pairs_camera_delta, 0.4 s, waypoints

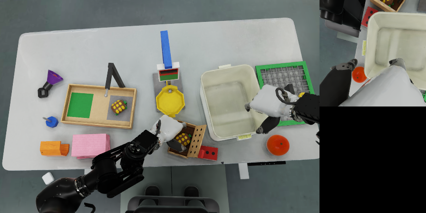R 293 39 743, -4 46 89, -26 -86 44, 60, tips 42 84 228, 50 164 224, 11 109 168, -6 123 161, -22 138 155. L 74 118 895, 49 40 78, 3 -90 44, 69, tips -52 78 231, -62 167 225, -16 105 170, 1 120 164, 17 134 159. Camera 869, -5 -29 -96

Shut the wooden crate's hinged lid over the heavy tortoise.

R: position x=+0 y=+0 z=+0 grip=-1 thumb thumb_x=+0 thumb_y=-1 thumb_z=+0 index index_x=+0 index_y=+0 index_z=+0 | L: position x=-16 y=-13 z=-31 rotation rx=+2.0 ry=+1.1 rz=+3.2 grip=-1 thumb thumb_x=+0 thumb_y=+0 thumb_z=+0 middle middle_x=+0 middle_y=+0 middle_z=+0
